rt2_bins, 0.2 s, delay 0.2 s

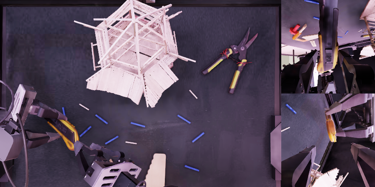R 40 115 202, 42 76 -49, 26 42 87, 46. L 81 189 161, -24 -74 -63, 90 -41 13, 39. Camera 146 -8 698, 2 1 -100, -1 -100 -1

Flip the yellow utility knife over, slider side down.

0 133 136 122 129 129 128 53 128 128 128 128 128 128 255
